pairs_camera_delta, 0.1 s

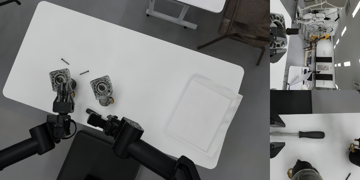R -134 157 1066, -33 -7 94, 44 -90 8, 32. L -313 -19 975, 4 -99 10, 100 4 -1, 17. Camera 1156, 0 -10 -99

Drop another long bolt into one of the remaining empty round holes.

R: position x=+0 y=+0 z=+0 rotation rx=-0.1 ry=+0.0 rz=+0.0 grip=-1 | L: position x=-1 y=+6 z=-8 rotation rx=+0.1 ry=+0.0 rz=+0.1 grip=+1
